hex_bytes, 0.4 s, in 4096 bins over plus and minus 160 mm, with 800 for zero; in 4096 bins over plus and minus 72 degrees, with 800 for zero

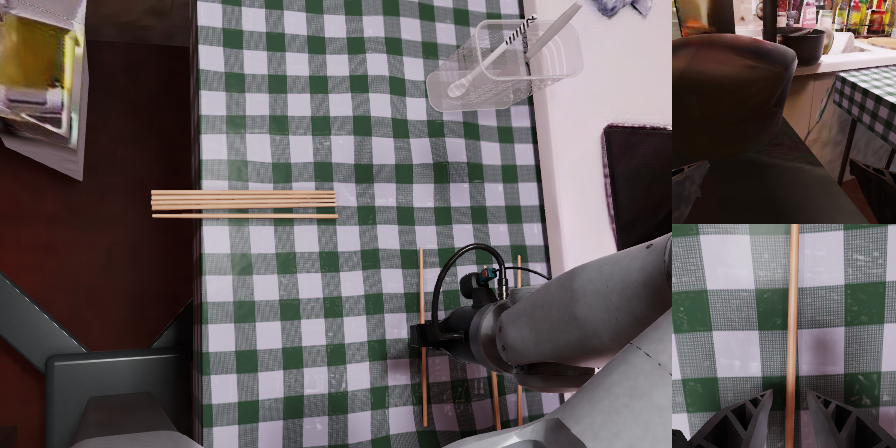R 405 815 -1, 0 100 0, 100 0 1, 19. L -389 679 68, 31 30 90, 95 -3 -32, 83. Camera 857, 31 94 16, 95 -31 0

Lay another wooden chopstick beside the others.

7F68128B4800800800C09800800800800800800000
